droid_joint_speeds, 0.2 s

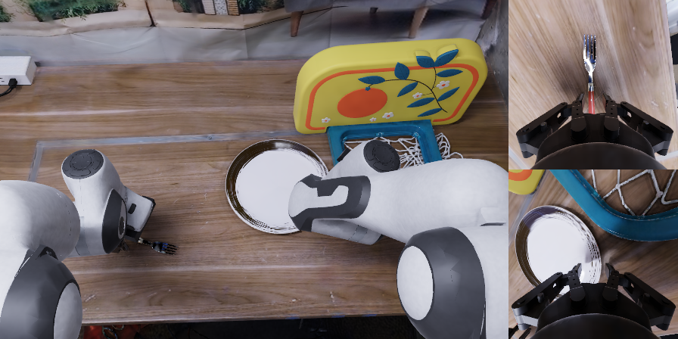R joints -20 25 22 -135 12 168 -18, 543 -211 34, 16 20 -97, -62 -74 -25, 50. L joints -10 21 7 -137 -5 157 68, 493 239 26, -1 1 -100, -93 36 1, 38. Camera 86 -37 1042, 49 -2 -87, -4 -100 0

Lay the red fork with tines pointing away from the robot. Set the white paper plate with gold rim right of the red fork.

[0.01, 0.05, -0.01, 0.01, -0.01, 0.03, 0.00, 0.41, 0.01, 0.04, -0.01, 0.01, -0.01, 0.03, 0.00, 0.55]
